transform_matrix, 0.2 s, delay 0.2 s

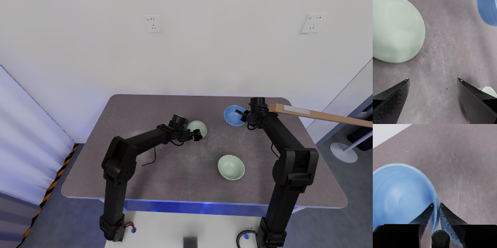R 540 -299 152, 64 -7 -77, -40 -88 -25, 7. L 444 -21 91, 34 -67 -66, -30 -75 59, 67. Camera -63 8 800, 65 3 -76, 5 -100 0
right matrix: 0.659 -0.402 0.636 0.540 -0.471 -0.879 -0.068 -0.299 0.586 -0.255 -0.769 0.152; gripper: 0.007
left matrix: 0.890 -0.302 0.342 0.444 0.002 -0.746 -0.666 -0.021 0.457 0.593 -0.663 0.091; gripper: 0.067

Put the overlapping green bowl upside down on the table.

right matrix: 0.658 -0.403 0.636 0.540 -0.472 -0.879 -0.069 -0.300 0.587 -0.255 -0.769 0.153; gripper: 0.000
left matrix: 0.703 -0.661 0.262 0.368 -0.410 -0.678 -0.610 -0.086 0.581 0.321 -0.748 0.093; gripper: 0.053
